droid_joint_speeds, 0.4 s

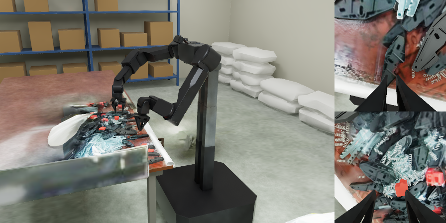R joints -70 42 102 -80 -64 24 59, 553 -242 95, 1 1 -100, 94 -34 0, 45. L joints 36 -8 -80 90 28 89 -89, 469 17 59, 18 5 -98, 21 -98 -1, 14. Torso joints 59. Base. Camera 858 1684 796, -30 -89 -34, -95 32 0

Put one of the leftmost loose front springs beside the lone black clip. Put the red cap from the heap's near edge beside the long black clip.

[-0.01, 0.00, 0.03, 0.13, 0.16, 0.33, -0.19, 0.54, -0.05, 0.10, 0.05, -0.12, -0.22, 0.00, -0.02, 0.85, -0.007, 0.000, 0.000, -0.002]
